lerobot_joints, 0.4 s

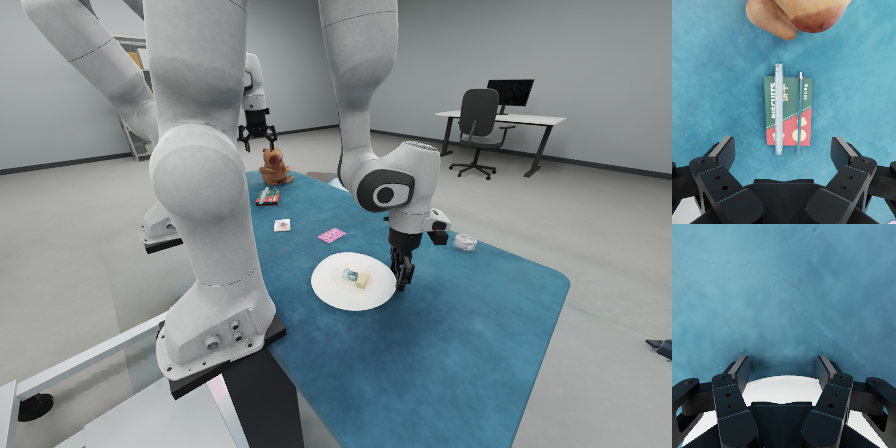R joints -12 13 -5 -157 7 169 -30, 360 -367 17, -2 1 -100, -61 -79 0, 60. L joints 20 -30 -3 -163 -2 133 -83, 322 358 210, 0 0 -100, 85 -53 0, 85. Camera -63 -669 450, 53 70 -49, 80 -60 0
{"right_j1.pos": -11.6, "right_j2.pos": 12.9, "right_j3.pos": -5.1, "right_j4.pos": -157.4, "right_j5.pos": 6.8, "right_j6.pos": 168.9, "right_j7.pos": -30.4, "right_grip.pos": 70, "left_j1.pos": 20.4, "left_j2.pos": -29.8, "left_j3.pos": -2.5, "left_j4.pos": -162.7, "left_j5.pos": -1.8, "left_j6.pos": 132.8, "left_j7.pos": -82.9, "left_grip.pos": 100}

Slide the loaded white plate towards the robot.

{"right_j1.pos": -8.8, "right_j2.pos": 8.3, "right_j3.pos": -4.7, "right_j4.pos": -165.1, "right_j5.pos": 6.5, "right_j6.pos": 173.5, "right_j7.pos": -27.3, "right_grip.pos": 70, "left_j1.pos": 20.4, "left_j2.pos": -29.8, "left_j3.pos": -2.5, "left_j4.pos": -162.7, "left_j5.pos": -1.8, "left_j6.pos": 132.8, "left_j7.pos": -82.9, "left_grip.pos": 100}
